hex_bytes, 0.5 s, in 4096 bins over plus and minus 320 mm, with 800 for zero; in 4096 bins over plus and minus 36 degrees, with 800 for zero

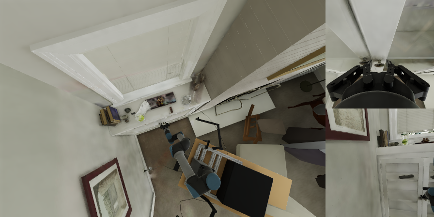R 20 2010 153, -23 73 64, 94 0 34, 47. Camera 1393, 0 98 18, 100 0 0

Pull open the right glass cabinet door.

7F97FD7F8800800800A45
